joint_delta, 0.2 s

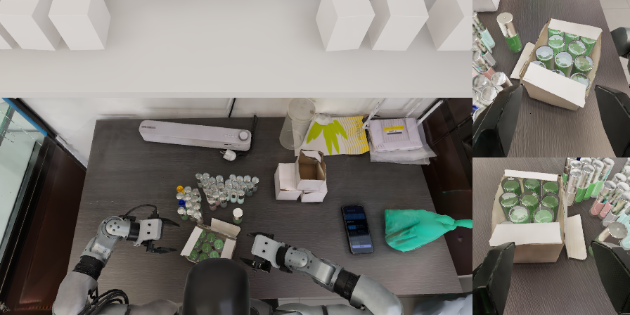R joints -24 -100 28 -52 69 10 15, 182 -54 160, 28 78 -56, 94 -34 1, 60. L joints -44 102 -48 -9 -63 -12 -71, 208 148 164, -4 -83 -56, -100 5 0, 59. Camera 53 -16 1038, 42 -1 -91, 0 -100 1

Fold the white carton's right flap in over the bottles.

R500500500502503500497501 L505500497505498498499501
